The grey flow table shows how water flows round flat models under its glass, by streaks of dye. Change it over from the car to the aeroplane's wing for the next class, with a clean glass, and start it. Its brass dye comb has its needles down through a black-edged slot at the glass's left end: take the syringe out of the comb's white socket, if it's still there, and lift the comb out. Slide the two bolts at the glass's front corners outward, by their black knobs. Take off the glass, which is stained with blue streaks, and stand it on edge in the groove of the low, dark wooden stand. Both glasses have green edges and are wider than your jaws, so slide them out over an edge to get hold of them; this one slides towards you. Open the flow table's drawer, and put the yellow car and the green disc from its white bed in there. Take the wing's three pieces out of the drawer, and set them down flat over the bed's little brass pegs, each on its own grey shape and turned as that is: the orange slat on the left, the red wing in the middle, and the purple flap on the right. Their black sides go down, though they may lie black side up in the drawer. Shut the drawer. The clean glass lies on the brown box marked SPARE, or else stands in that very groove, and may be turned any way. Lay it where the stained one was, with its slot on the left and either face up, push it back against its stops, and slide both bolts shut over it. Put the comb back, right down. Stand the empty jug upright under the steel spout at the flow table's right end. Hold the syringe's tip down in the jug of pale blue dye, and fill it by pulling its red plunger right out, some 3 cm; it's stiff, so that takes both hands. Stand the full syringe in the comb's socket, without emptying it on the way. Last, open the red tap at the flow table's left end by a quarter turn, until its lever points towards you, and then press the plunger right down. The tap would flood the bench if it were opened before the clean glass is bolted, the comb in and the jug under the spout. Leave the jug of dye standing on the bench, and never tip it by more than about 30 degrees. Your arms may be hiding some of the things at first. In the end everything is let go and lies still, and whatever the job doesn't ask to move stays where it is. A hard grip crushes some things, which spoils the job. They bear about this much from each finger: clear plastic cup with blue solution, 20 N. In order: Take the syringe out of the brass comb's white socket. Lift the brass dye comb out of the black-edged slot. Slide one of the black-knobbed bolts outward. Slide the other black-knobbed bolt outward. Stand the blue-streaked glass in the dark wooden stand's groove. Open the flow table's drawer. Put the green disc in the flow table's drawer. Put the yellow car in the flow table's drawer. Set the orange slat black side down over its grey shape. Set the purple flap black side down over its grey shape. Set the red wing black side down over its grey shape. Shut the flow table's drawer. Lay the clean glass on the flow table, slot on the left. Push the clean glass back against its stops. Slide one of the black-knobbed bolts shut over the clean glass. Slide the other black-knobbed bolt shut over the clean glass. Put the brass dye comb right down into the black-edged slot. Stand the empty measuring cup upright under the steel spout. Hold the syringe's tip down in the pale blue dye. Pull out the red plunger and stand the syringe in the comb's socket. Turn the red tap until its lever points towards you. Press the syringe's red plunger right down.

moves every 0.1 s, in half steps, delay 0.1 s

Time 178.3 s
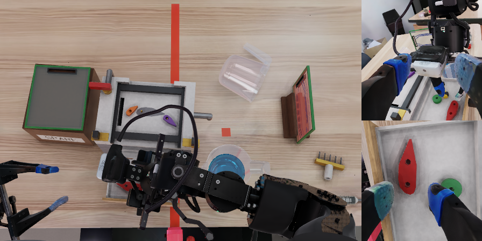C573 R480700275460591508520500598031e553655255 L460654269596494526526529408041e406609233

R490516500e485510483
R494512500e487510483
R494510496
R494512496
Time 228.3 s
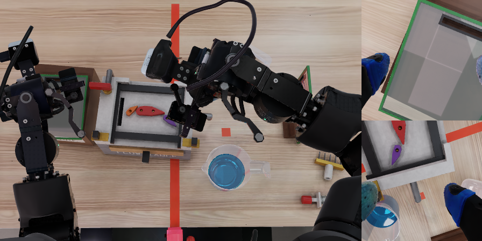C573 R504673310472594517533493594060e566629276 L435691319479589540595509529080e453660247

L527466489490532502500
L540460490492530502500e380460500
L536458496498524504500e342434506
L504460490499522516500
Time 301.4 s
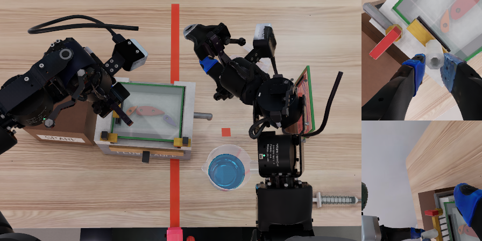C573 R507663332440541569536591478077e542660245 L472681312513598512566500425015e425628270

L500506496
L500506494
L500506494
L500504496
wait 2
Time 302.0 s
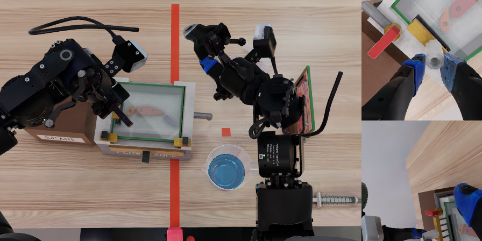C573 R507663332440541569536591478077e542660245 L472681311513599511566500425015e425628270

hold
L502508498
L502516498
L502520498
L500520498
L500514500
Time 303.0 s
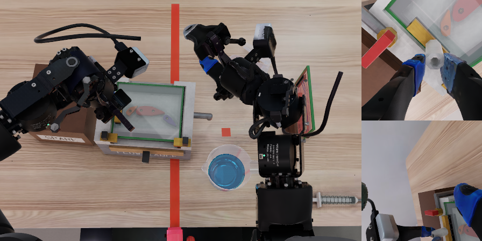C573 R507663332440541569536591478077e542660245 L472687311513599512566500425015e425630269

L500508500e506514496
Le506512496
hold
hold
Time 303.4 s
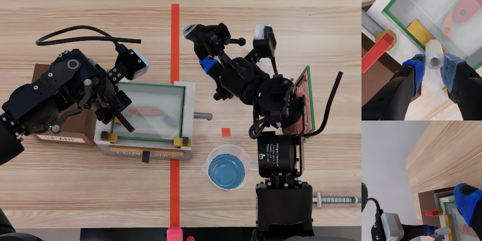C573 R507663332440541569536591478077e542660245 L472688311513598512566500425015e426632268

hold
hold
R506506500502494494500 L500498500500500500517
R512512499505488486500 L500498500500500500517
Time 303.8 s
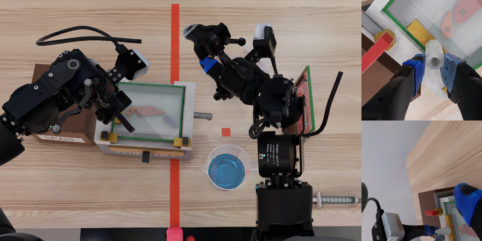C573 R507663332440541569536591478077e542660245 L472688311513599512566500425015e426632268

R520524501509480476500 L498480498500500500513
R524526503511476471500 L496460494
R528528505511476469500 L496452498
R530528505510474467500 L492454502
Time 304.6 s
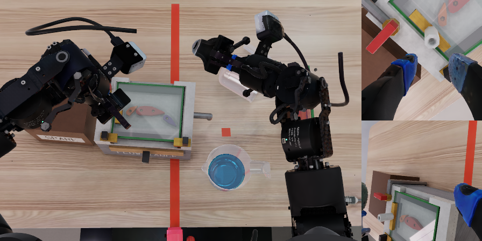C573 R514673332436553555568573509077e555656250 L471680310513599511566500425030e424629269

R528526505511476469500 Le496488504
R528526505511474469500 Le496488504
R530528505511474469505 L498498502
R530526505511476469505
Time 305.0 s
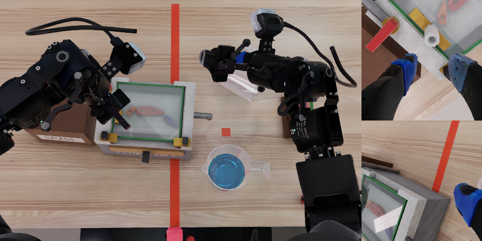C573 R519678332438562548577557528078e560653254 L471680310512599511566500425030e424628269

R530526505511476469506
R528526505511474469500
R530526505513476469500
R530524505513476469500
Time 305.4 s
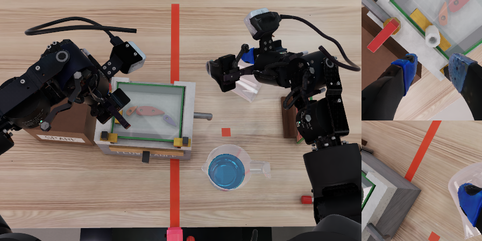C573 R524684332443570542580538546084e563650257 L471680310513599511566500425030e424628269

R528524505511476469505
R528524507511476469505
R528524507513474469505
R530524505513474469500
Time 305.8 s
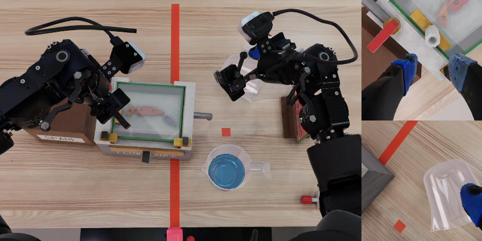C573 R528689333451578539576517563089e564648259 L471680310513599511566500425030e424628269

R530524505513476471500
R528524505513476471500
R528526505511476469500e523474515
R528524505511474469500e525470517
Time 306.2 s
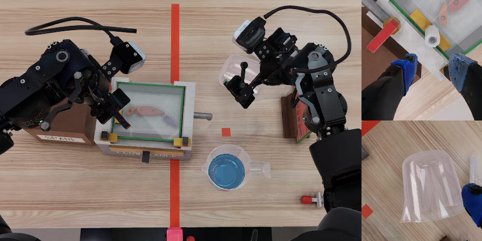C573 R533694333460584537564497576091e566646261 L471680310513599511566500425030e424628269

R534522506511476469500
R534520506511478471500
R522516503509484480500
R516512503505488486500e514480509
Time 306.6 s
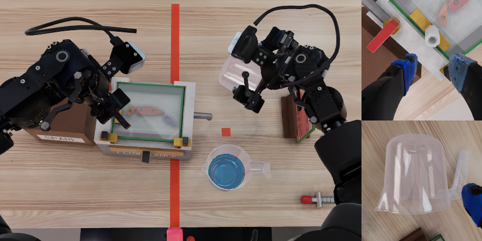C573 R537699334470587538549480585091e568642263 L471680310513599511566500425030e424628269

R510512506504494492500e509480514
R510512510502498494500
R508508510
R502510508
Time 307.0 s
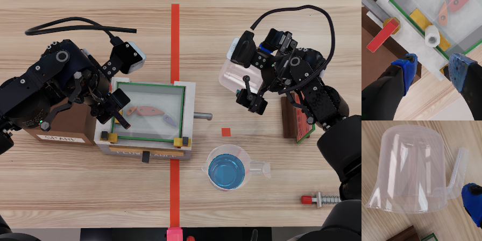C573 R539701334473588538544477587091e569640265 L471680310513599511566500425030e424628269

R496510508
R494512508e497488516
R494512508e499486518
R498508508
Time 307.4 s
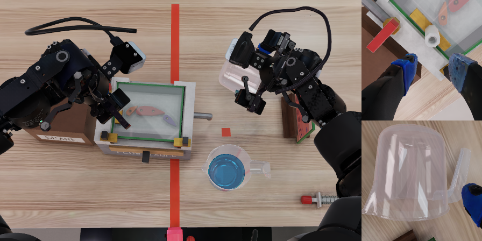C573 R538704335473588538544477587091e568640266 L471680310513599511566500425030e424628269

R502502508
R500500506
R500498504
hold
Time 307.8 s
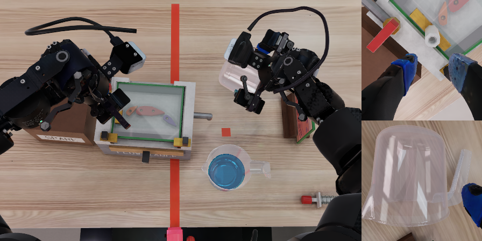C573 R538705336473589538544477587091e568639268 L471680310513599511566500425030e424628269

hold
R502498504
hold
hold
hold
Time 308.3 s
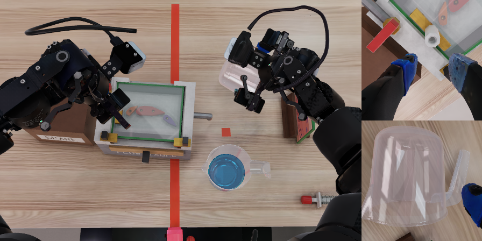C573 R538705336473589538544476587091e567639268 L471680310513599511566500425030e424628269

hold
R492512502
R484522505
R480524503
R482520505
R488520509
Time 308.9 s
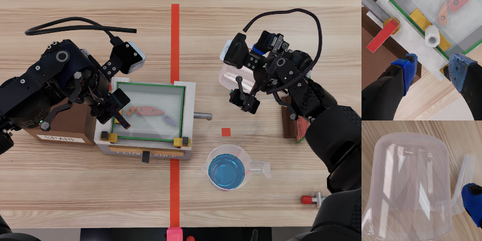C573 R536708337473588538544476586091e564640269 L471680310513599511566500425030e424628269

R490520510
R490518508
R492512504
R492510504
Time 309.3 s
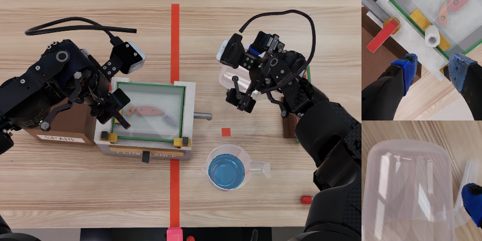C573 R535712339473588538545476586091e560640272 L471680310513599511566500425030e424628269

R494512504
R492514504
R492514504
R492512504
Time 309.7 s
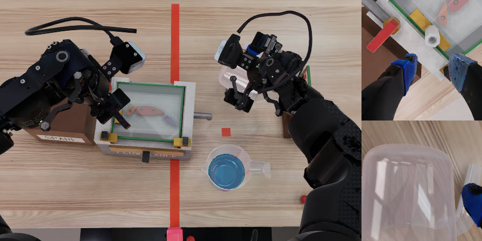C573 R534714339473588538545476586091e557641273 L471680310513599511566500425030e424628269

R494506502500498498494
R494502500500498498494
R496500498500498500488
R498500498500500500488
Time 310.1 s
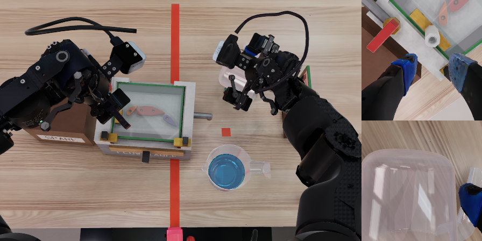C573 R534715340473588539544476586084e554641274 L471680310513599511566500425030e424628269

R500500498500500500488
R500500498500500500488
R502500500500500500494
R502500500500500500494
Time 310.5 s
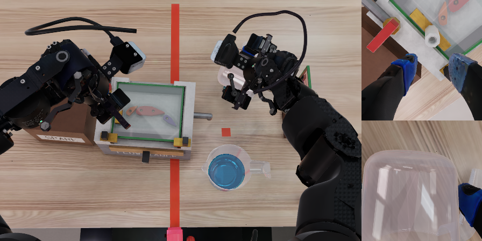C573 R533715340473588539544475587080e554641274 L471680310513599511566500425030e424628269

R502502498500500500494
R502500498500500500504
hold
hold
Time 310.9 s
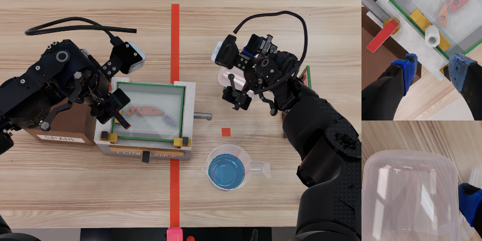C573 R533715340473588539543475587080e555641274 L471680310513599511566500425030e424628269

hold
hold
R500480500 L516494495500500490500
R500462500 L532490492499502480500
R500456502 L552484490499502470500
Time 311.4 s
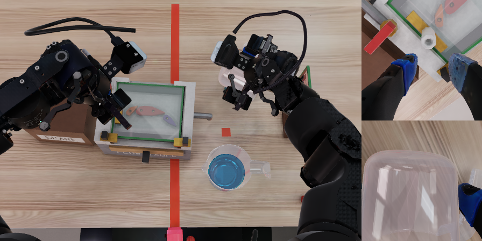C573 R533713340474589538543475587080e557640273 L473679309517598511566497425030e424628269

R504462500504496502500 L561484483496502464500
R502474494506492500500 L567484481496504460516
R501482488506490500500 L565484481498504460516
R503480476510482500500 L565484481496502460525
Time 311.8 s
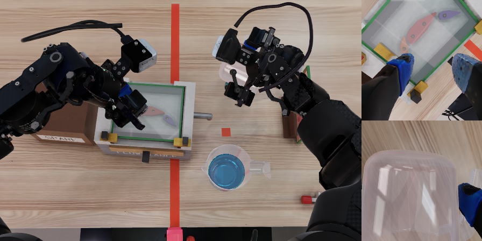C573 R532706339472587540540473588080e563639271 L485675307541591510561481423040e424630267

R507474472516476499500e555480473 L565484479496502460517e513544481
R510470461520470499500e560474467 L567484481496504460530e519550479
R516466455520468497500 L573486476494504458522
R516462457520468499500 L569488475494504460523
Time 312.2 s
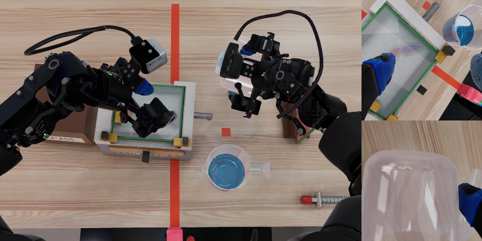C573 R532701334463582544525463590080e572636266 L498671305564576509552465422075e425636264

R516464453520468499500 L565486479496502462513
R514464453520468499500 L549490484497502472509e529544481
R510464453520468497500 L537494488495502478500e531544480
R508464456520468497500 L530504493495500486500
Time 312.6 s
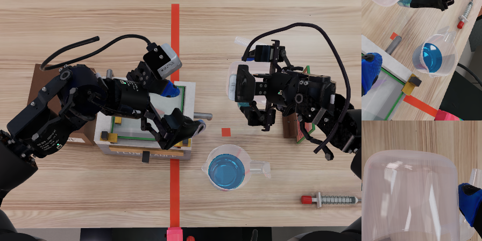C573 R533693326453575546504449586080e581630258 L509667302580560507541454422093e429643262

R504464454518468499500 L526514493496500494500
R500464454518468499500e524480461 L528516499
R496464456520468499500e520484461 L530520499e534526496
R490466456520468501500 L522516497e530526493
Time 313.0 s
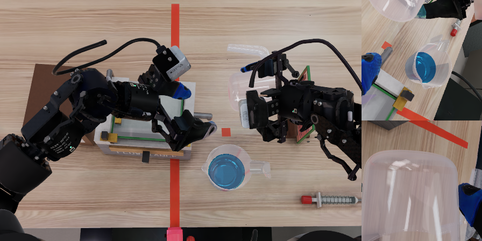C573 R532685317442569544485438577080e586625252 L514669302582557506539451422094e433647261

R488470457518470499500 L512508495
R493482472512482499500 L502504498
R489486477508486500500
R487490475508484500500
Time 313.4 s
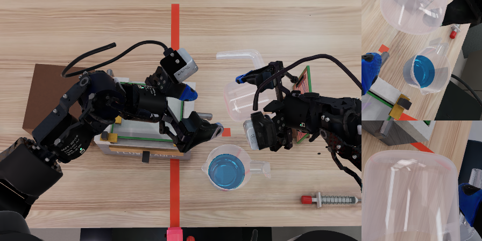C573 R530680311435564542473429565080e589622248 L516670301583556506539450422094e437649260

R483488475508484502500 Le512512489
R489492481506488500500 Le514514489
R491494486504492500500
R491496488504492502500
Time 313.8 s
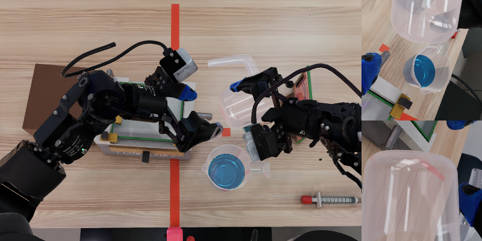C573 R528678308432562539467426559080e590621247 L516670301582556506539450423094e438651259

R491498486504492502500
R489498485504492500500
R489496485504492500500
R492498490 Le512510491
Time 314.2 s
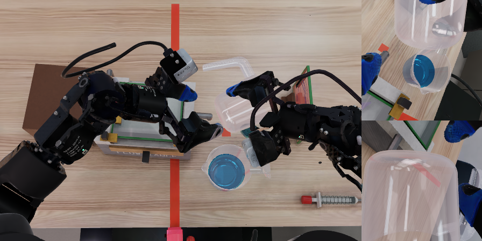C573 R526677305429560537465424554080e590620246 L516670301582556505539450423094e438651259

R496500494 Le512510491
R498500496
R498502496
hold
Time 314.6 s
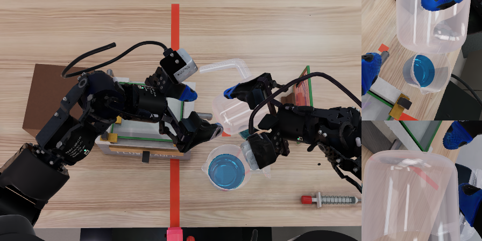C573 R525676304428559537464423553080e590620246 L516670301583556505539450423094e439652258

hold
hold
hold
L510506502502504500500
L520512503502506502500
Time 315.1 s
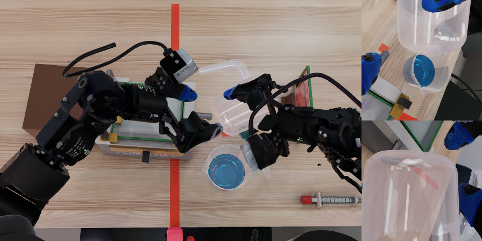C573 R525677304428560536464424554080e590620246 L516671301582556505539450422094e440652258

L522512505
L520506503502506500500
L518506503
L520508503
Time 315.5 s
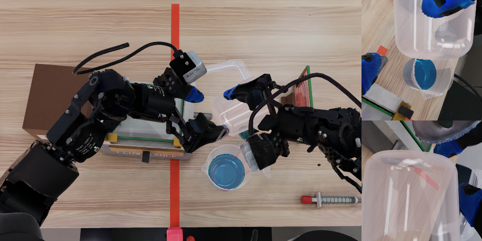C573 R525677304428560536464424554080e590620246 L519673301582557502537451421094e443653260

L522508503
L520508501
L518506501
L512502501
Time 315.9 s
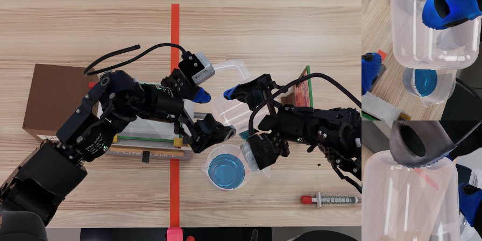C573 R525677304428560536464424554080e590620246 L523676302582557502537451421094e445653260

L512502501
L512504503
L514506501
L512504501
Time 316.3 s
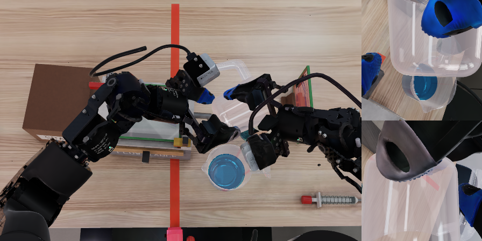C573 R525677304428560536464424554080e590620246 L525677302582557502537451421094e447654261

L508500502502500500493
L504498502502500500493
L504498502502500498486
L502496502502500498486
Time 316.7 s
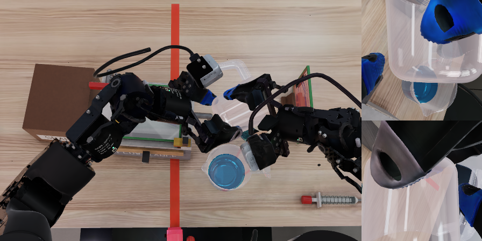C573 R525677304428560536464424554080e590620246 L526677302582557502537451421086e448654261

L502498500500500500486
L500500500500500500486
L502500500500500500493
L502498500500500500493
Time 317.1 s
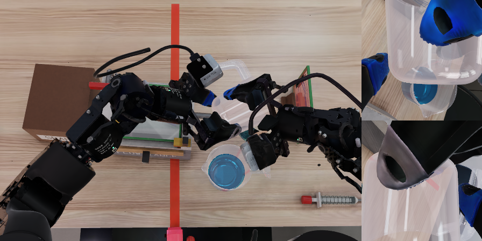C573 R525677304428560536464424554080e590620246 L526677302582557503536451421077e448654261

L500498500500500500493
hold
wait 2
R502500500500500500514
R502500500500500500513
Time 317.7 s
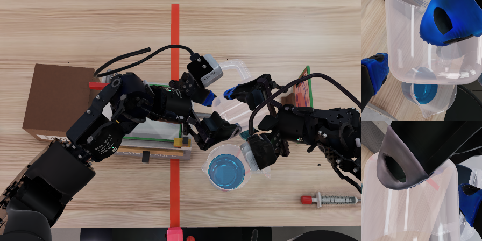C573 R525677304428560537464424553082e590620246 L526677302582557503536451421077e448654261

R500500500500500500509
hold
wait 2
R516486493
R531474484
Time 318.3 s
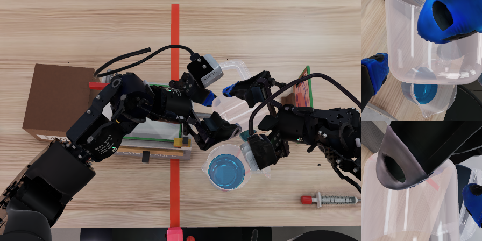C573 R525676304428559536464424553092e590620245 L526677302582557503536451421077e447654261

R541470484 L479504521510500498490
R539472488 L458508540518500495490
R526478493498502500500 L434510551524496493490
R514484495496504500500 L428506548526498493490
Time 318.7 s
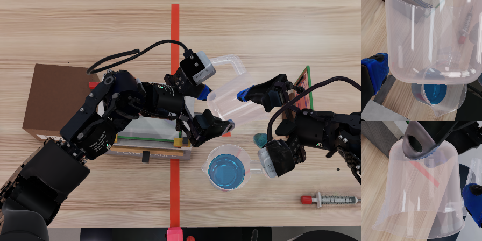C573 R531672300428560536464424554092e592614241 L522677306584554506533457416077e445653260

R506488498 L434504537522498493490
R500490498492504502494 L434498507522500491490
R494490500488506503494 L433486481523502487490e430482459
R490490504492504502494 L441490471519502489490e432476461
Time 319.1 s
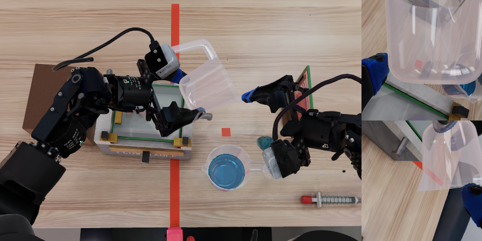C573 R532670299428561534466427559089e592612240 L510676311588545515530470409077e437651257

R484488503490506504488 L444496457518504493490
R480486501484508507489 L447494444518504491490
R474482501480508509494 L449492434519504487490
R482486505490506506500 L462502458510502496490
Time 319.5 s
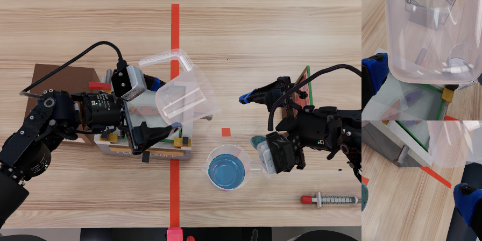C573 R529669298428562531471433568076e592613241 L500672304592533520526483405077e426646249

R480486503490506506494 L464512452508504498490
R478486499482508507494 L461506446517504489490e462464464
R472482499480508509494 L451514430519504489490
R470482501480510509489 L445524433518506491490
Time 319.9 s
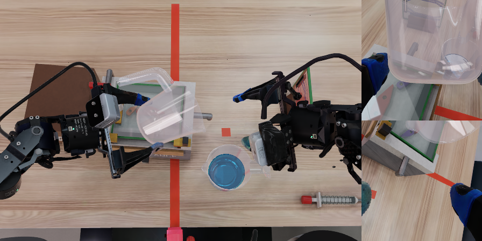C573 R525667298427562528478440577070e592614242 L493671296595524522524494403077e418640242

R470482499476510509490 L445524437517506489490
R472482499480508509495 L448524452516504491490e481472487
R468480502479510511492 L454524460512504493490e486476499
R462478498471512513494 L458520468510506494490
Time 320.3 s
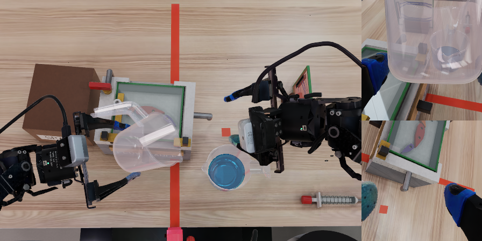C573 R521665297425562524488453587058e591616244 L484674285597513520520506402077e414635236

R458474496469512514490 L473510487506504496490
R458474498471512513493 L488508495
R458476498471512513493
R458476496469514514500
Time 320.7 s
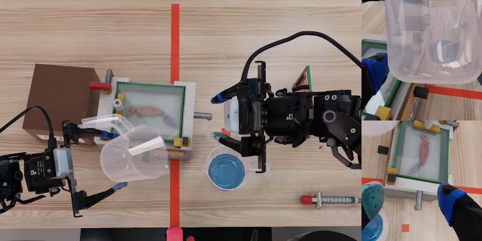C573 R514661296422560518502474597047e590619248 L479676282598511519518509402077e413634237

R458476494469514514500 Le494490510
R458476496469512514500 Le495488512
R458478494469512514500
R458476494469512514500 L498496504
